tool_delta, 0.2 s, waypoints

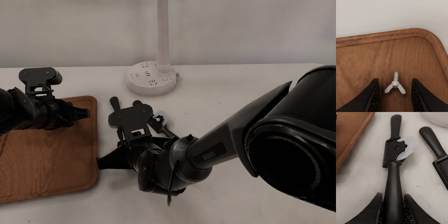R -80 456 437, -32 53 78, 93 1 37, 22. L -250 445 524, 3 65 76, 100 -5 0, 32. Camera 468, 0 64 77, 100 0 0

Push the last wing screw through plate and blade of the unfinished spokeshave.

R500500500500500500497 L496498504500500500499
